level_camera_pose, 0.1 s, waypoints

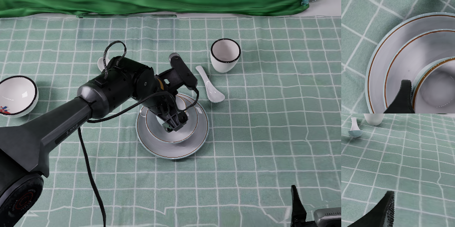R 290 628 141, -3 37 93, 98 -17 10, 99. L 4 674 334, 33 93 18, 49 0 -87, 71. Camera 761, 0 90 43, 100 0 0
R572657285497537593598483510099 L501669334533593518549500413071

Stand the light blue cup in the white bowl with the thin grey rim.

L502672333533593517548499413099
